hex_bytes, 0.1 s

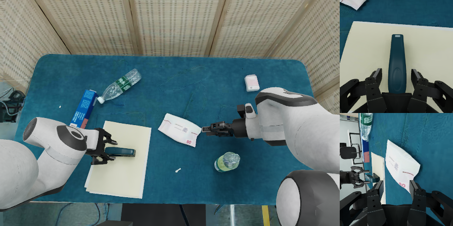R 161 800 230, -87 50 4, 50 87 -3, 46. L -233 825 154, 47 88 -2, -4 0 -100, 52. Camera 878, 0 93 36, 100 0 0

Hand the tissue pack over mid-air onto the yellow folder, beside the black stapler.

800800800800800800761833804799800800800632
